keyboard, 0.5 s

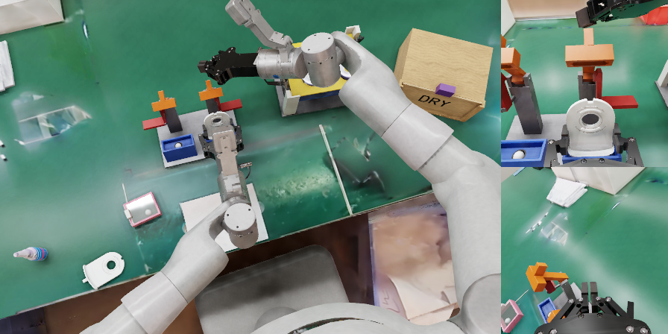R -96 856 422, -89 43 18, 34 34 88, 3. L -71 957 319, -22 37 90, 97 0 24, 54. Camera 1036, 0 97 23, 100 0 0

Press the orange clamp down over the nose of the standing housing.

R> d8 f5 s31 x1 L> r1 x41
